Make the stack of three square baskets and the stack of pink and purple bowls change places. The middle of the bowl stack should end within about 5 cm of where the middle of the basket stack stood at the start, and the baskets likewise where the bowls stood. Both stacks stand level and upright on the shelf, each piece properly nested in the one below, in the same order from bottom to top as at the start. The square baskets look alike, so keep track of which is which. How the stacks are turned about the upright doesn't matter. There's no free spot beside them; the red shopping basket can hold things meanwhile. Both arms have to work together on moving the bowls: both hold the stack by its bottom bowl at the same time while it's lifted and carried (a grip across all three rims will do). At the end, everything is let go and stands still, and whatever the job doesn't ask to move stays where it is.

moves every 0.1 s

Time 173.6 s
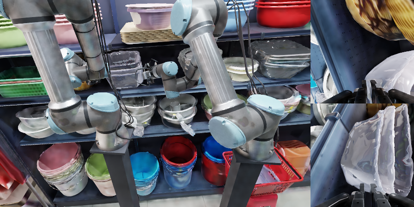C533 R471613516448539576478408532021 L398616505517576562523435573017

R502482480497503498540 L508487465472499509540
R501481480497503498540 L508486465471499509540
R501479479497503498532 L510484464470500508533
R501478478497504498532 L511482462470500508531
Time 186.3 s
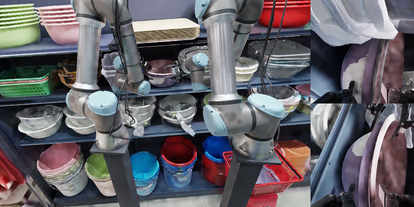C533 R518618518459553574474415547046 L486618520551553567533415542050

R500500500500500500526 L500500500500500500522
R503497495500500500526 L497497496500500500522
R505494491500500500526 L494494492500500500522
R510488482500500500523 L488488484500500500522
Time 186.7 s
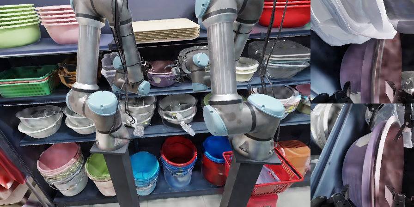C533 R519617517459553574474415547069 L486617519551553567533415542069

R514483475500500500506 L483483478500500500506
R517479469 L479479473
R519477466 L476476470
R517478468 L477478471
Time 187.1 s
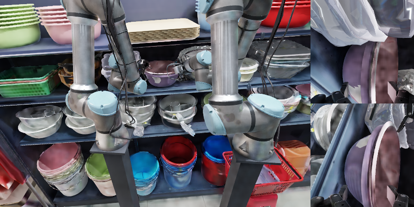C533 R522612511459553574474415546072 L482612513551553567532415542072

R516481471 L479480474
R511487479 L485487481
R507492486 L490492488
R504496492 L494496493
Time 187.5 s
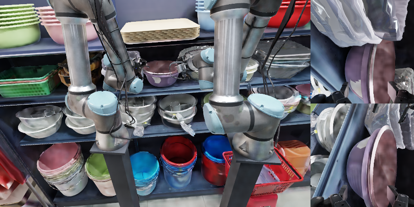C533 R525608505459553574474415546072 L478608508551553567532415542072

R502498496 L497498496
R501499497 L498499498
hold
hold
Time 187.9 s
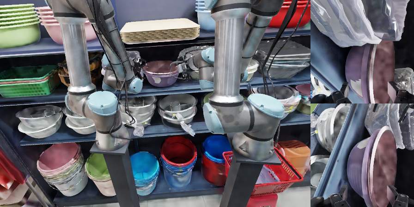C533 R526608505459553574474415546072 L477608508551553567532415542072

hold
hold
hold
hold
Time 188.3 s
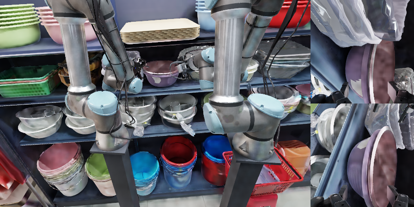C533 R526608504459553574474415546072 L477608508551553567532415542072

hold
hold
hold
hold
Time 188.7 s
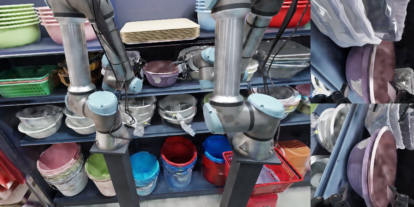C533 R526608504459553574474415546072 L477608508551553567533415542072

hold
hold
hold
hold
